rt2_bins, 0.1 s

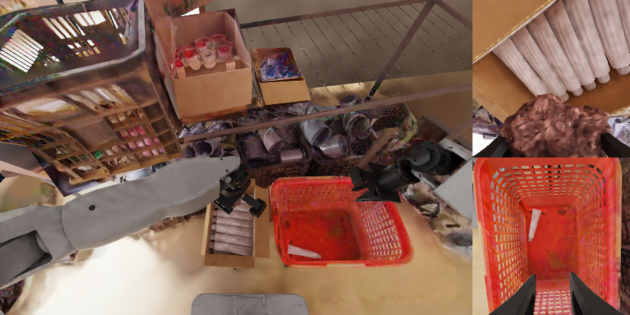R 420 -288 801, 0 35 -94, 100 -1 0, 29. L 428 77 755, 9 4 -99, -81 59 -5, 63. Base. Head 0 58. Camera 163 60 1422, 52 0 -85, 0 -100 0

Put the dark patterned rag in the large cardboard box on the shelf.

0 128 128 128 128 128 128 173 128 128 128 128 128 128 157 128 128 128 128 128
